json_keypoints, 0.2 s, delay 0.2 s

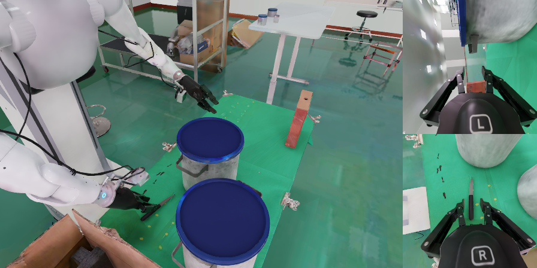R 366 -79 58, 10 58 -81, 99 -16 1, 45. L 367 392 233, 94 -29 -18, -17 6 -98, 50. Camera 817 -427 841, -42 65 -64, 84 54 0
{"right": {"points": [353.8, -148.0, 154.7, 333.8, -73.3, 57.2, 398.1, -83.8, 57.8]}, "left": {"points": [253.8, 427.3, 254.7, 360.5, 394.3, 198.6, 372.5, 390.4, 267.4]}}

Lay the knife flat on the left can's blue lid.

{"right": {"points": [353.8, -134.9, 123.1, 334.1, -60.2, 25.8, 397.5, -70.9, 26.0]}, "left": {"points": [253.6, 427.3, 254.6, 360.3, 394.4, 198.2, 372.4, 390.4, 267.4]}}
